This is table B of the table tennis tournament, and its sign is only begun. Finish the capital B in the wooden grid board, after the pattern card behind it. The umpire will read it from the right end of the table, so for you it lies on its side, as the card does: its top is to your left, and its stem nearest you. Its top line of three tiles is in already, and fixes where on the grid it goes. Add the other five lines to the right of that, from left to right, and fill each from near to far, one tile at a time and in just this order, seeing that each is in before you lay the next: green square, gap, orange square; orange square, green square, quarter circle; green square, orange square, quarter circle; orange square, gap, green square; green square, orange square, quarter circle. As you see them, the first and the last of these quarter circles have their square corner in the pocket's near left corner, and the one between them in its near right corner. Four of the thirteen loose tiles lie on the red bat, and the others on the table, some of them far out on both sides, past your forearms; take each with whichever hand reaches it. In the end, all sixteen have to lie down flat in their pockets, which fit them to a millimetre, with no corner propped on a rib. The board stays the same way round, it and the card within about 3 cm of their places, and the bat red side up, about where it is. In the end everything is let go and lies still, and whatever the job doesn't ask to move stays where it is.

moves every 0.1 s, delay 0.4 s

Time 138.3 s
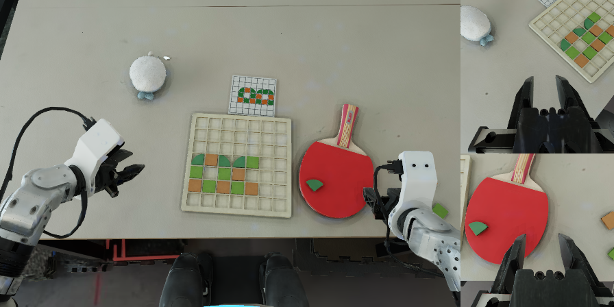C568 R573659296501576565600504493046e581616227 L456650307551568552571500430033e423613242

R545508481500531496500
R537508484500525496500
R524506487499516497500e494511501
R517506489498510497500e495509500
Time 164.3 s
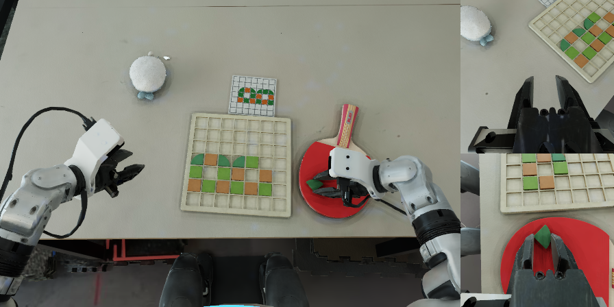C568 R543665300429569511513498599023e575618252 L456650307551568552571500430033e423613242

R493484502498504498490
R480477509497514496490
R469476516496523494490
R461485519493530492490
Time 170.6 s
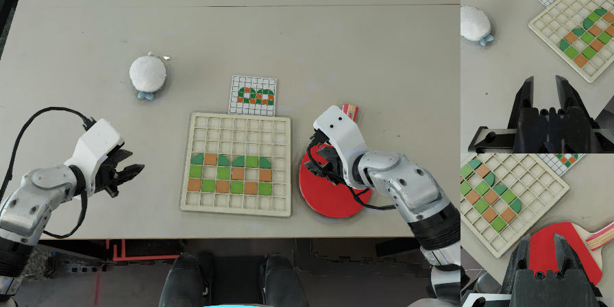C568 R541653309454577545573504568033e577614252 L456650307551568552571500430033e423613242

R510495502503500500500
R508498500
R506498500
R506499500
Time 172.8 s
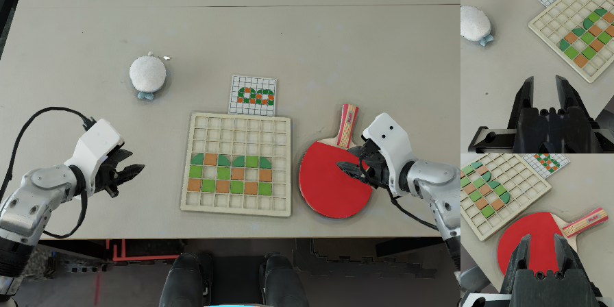C568 R554650309446567551570501572033e581611243 L456650307551568552571500430033e423613242

hold
hold
hold
hold
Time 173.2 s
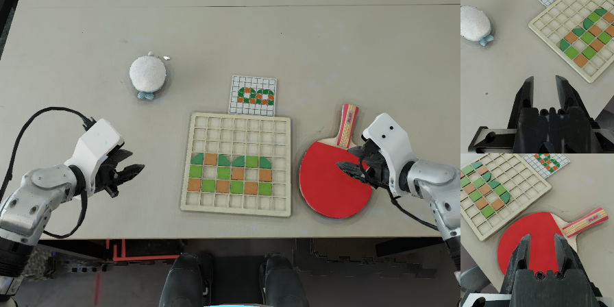C568 R554650309446567551570501572033e581611243 L456650307551568552571500430033e423613242

hold
hold
hold
hold
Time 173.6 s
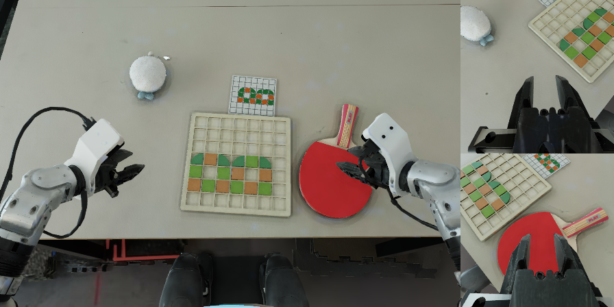C568 R554650309446567551570501572033e581611243 L456650307551568552571500430033e423613242

done
